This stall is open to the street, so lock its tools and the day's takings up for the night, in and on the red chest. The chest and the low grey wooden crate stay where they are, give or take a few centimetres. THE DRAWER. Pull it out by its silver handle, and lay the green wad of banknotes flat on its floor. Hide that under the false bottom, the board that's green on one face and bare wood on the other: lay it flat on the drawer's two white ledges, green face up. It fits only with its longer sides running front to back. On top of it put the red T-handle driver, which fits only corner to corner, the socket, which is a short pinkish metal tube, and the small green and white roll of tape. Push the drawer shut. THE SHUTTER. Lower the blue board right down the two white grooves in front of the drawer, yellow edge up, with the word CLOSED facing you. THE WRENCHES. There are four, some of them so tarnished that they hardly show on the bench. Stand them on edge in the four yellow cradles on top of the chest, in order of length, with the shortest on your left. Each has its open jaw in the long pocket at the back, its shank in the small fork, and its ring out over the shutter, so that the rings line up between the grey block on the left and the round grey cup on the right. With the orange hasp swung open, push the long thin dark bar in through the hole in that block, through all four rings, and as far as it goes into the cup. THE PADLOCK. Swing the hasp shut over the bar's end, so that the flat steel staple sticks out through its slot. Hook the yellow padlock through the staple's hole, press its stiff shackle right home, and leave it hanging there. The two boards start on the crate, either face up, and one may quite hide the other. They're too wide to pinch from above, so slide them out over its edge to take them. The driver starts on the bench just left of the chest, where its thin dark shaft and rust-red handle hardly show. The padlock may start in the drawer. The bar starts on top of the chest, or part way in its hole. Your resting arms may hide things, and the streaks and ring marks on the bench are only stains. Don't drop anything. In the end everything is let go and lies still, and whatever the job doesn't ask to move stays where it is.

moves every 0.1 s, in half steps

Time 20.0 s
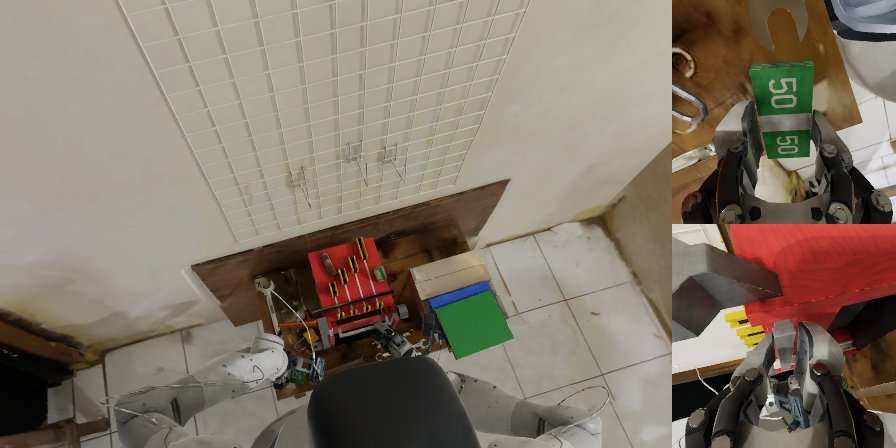C566 R522838327435524572508597475016e613768254 L461868296515599497483500401044e405756259

R516500437 L500500500500500500460
R516502437 L500500500500500500460
R518502431
R516502435
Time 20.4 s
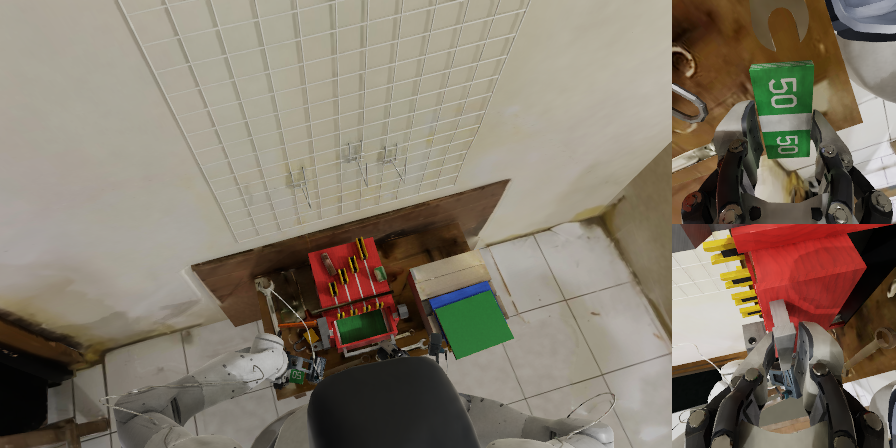C566 R526838313435523572508597476016e618766248 L461868296515599497483500401044e405756259

R516502435e518490461
R518502429e517490457
R518502433
R517502441
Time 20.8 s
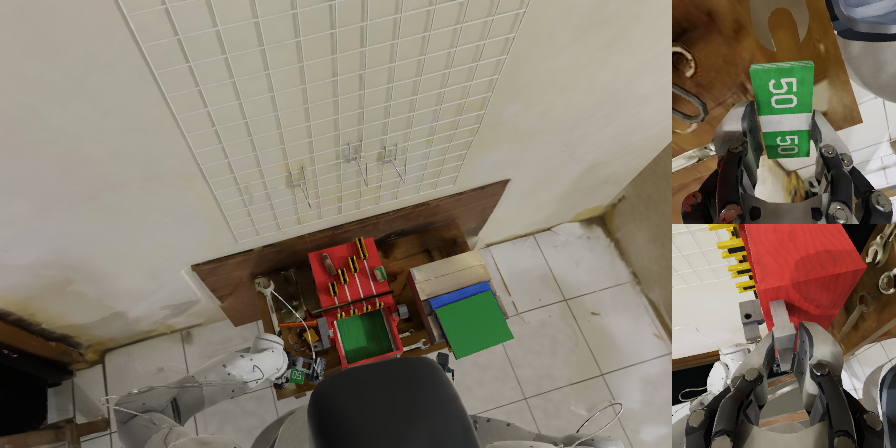C566 R529838300435523572508597476016e621764241 L461868296515599497483500401044e405756259

R513502447 Le499494510
R511502451 Le497492510
R510502461
R508502467
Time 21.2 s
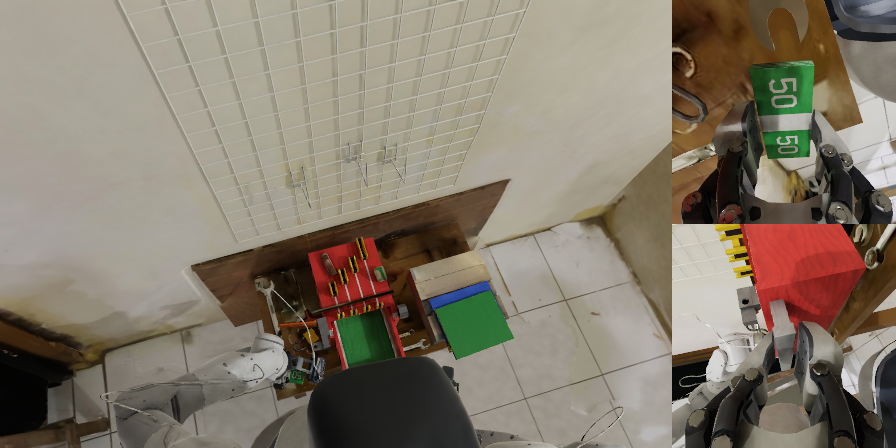C566 R531838293435523572508597476016e622763238 L461868296515599497483500401044e405755260

R506502474
R505502478e505496480
R505502480e503496480
R505502480
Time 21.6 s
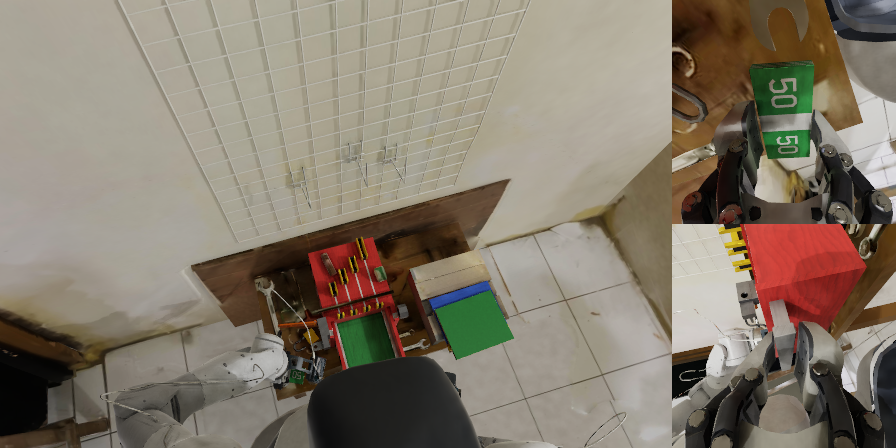C566 R533838289435523572508597476016e623762235 L461868296515599497483500401044e405755260

R505502482
R503502482
R503502484
R501502490498498500518
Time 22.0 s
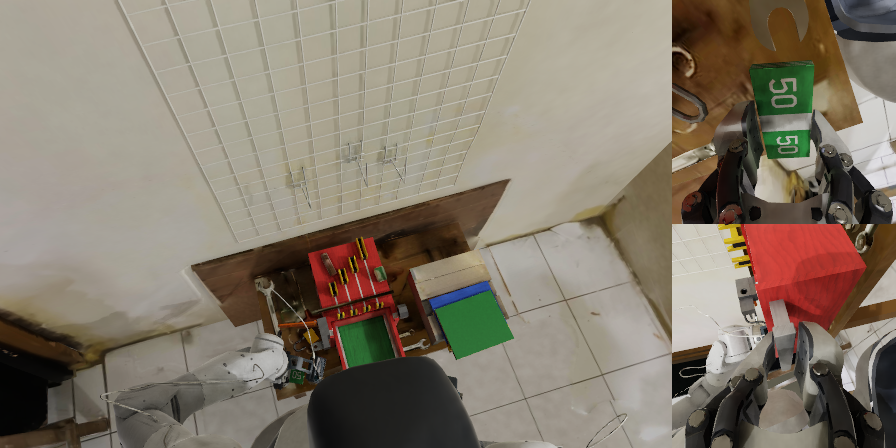C566 R533838287435523572508597476016e623762235 L461868296515599497483500401044e405755260

R500502494498498500518
R500502496500500500515
hold
hold
